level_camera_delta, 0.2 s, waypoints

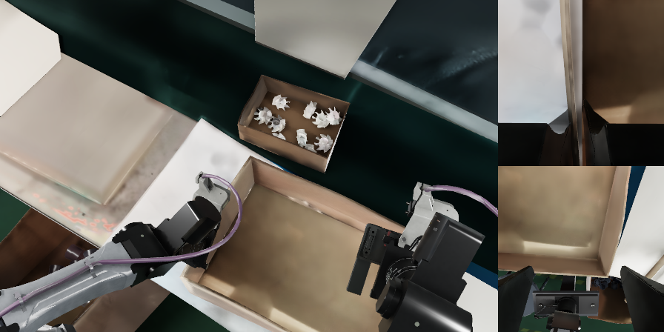R 215 725 145, 17 86 48, 95 -1 -32, 87. L -87 946 259, 34 84 42, 87 -12 -47, 6. Camera 1050, 0 91 42, 100 0 0

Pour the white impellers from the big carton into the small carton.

R500500500500500500500 L499531498494497499494
